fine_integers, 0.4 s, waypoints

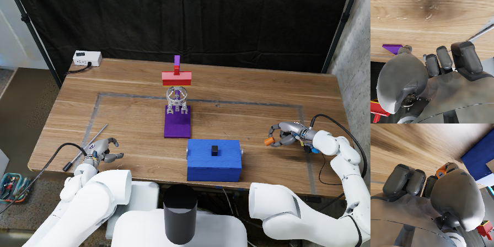R 467 -325 111, -10 63 -77, -99 -5 8, 25, tips 11 -142 238, 15 -180 241, 17 -136 140, 37 -141 133, 51 -143 120. L 349 317 120, 36 -44 -83, 79 61 2, 38, tips -39 140 238, -38 188 240, -8 145 143, 13 145 141, 30 153 122. Camera -339 -14 1292, 59 5 -81, 9 -100 1
46666,-32457,11083,-18761,18307,7620,2470,1114,-14240,23753,1481,-18036,24148,1685,-13598,13970,3659,-14054,13257,5095,-14304,11975,34876,31690,11951,11395,23128,-3317,3838,-3940,13970,23839,-3768,18765,23965,-787,14467,14269,1254,14473,14065,2966,15272,12206

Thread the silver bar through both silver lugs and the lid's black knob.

45079,-31601,11583,-17398,18395,9158,0,1113,-14234,23755,1490,-18002,24137,1682,-13603,13964,3659,-14054,13257,5097,-14300,11978,34410,36668,10951,11297,23167,-3259,3692,-3944,13965,23840,-3770,18770,23966,-786,14466,14270,1259,14465,14076,2968,15270,12207
